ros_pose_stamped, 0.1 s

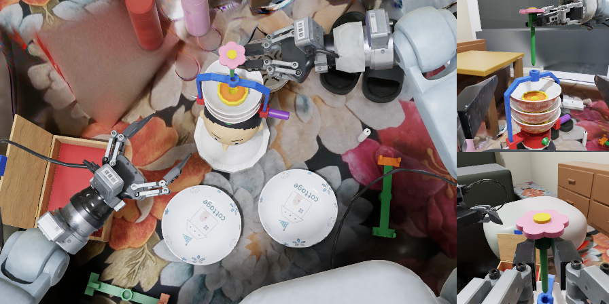R 456 -26 520, 20 96 -20, 98 -21 0, 16. L 371 99 469, 48 -87 9, -88 -48 0, 90. Camera 118 64 1436, 21 -5 -98, -24 -97 0
right_pose: {position: {x: 0.4559, y: -0.0257, z: 0.5200}, orientation: {x: -0.601, y: -0.488, z: -0.492, w: 0.399}}
right_gripper: {position: 0.0157}
left_pose: {position: {x: 0.3714, y: 0.0988, z: 0.4689}, orientation: {x: 0.580, y: -0.344, z: 0.637, w: 0.374}}
left_gripper: {position: 0.0896}

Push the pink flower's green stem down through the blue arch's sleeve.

right_pose: {position: {x: 0.4560, y: -0.0267, z: 0.5141}, orientation: {x: -0.601, y: -0.488, z: -0.492, w: 0.398}}
right_gripper: {position: 0.0000}
left_pose: {position: {x: 0.3717, y: 0.0991, z: 0.4688}, orientation: {x: 0.580, y: -0.344, z: 0.636, w: 0.375}}
left_gripper: {position: 0.0905}
